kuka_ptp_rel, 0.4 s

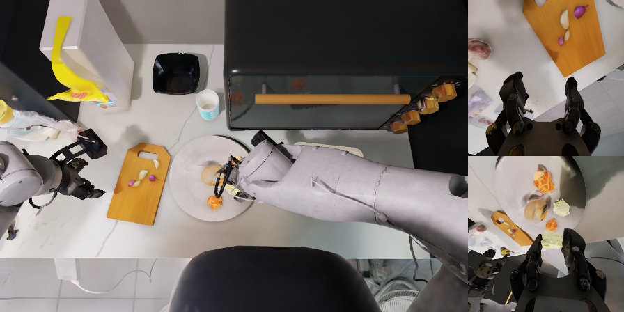R joints -124 82 133 -111 150 32 -8, 344 15 114, 12 27 -96, -58 -76 -29, 38. L joints -18 -1 11 -113 0 -22 -75, 350 385 110, 15 -15 -98, -71 -70 0, 77. Camera 188 14 877, 29 0 -96, 1 -100 0

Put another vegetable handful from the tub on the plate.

R: PTP_REL {A1 -12.72, A2 18.33, A3 1.26, A4 22.60, A5 19.93, A6 3.16, A7 -7.91}
R: GRIP(35.1)
L: GRIP(77.1)
